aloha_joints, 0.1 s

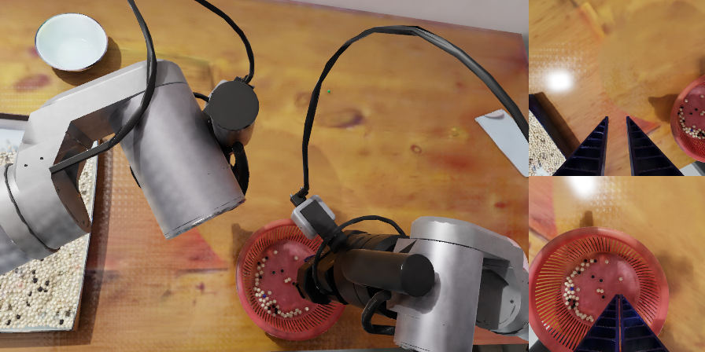R joints -30 -21 59 -125 -18 102 -48, 225 -7 64, 25 17 -95, 57 -82 0, 4. L joints -38 58 -40 -126 53 84 57, 336 163 133, 26 -16 -95, -54 -84 0, 24. Camera 150 198 699, 31 -21 -93, -6 -98 20
[-0.658, 1.018, -0.696, -2.207, 0.929, 1.472, 1.001, 0.23, -0.518, -0.367, 1.033, -2.181, -0.307, 1.777, -0.846, 0.04]

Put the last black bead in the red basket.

[-0.658, 1.018, -0.696, -2.207, 0.929, 1.472, 1.001, 0.23, -0.490, -0.366, 1.092, -2.105, -0.256, 1.688, -0.838, 0.00]
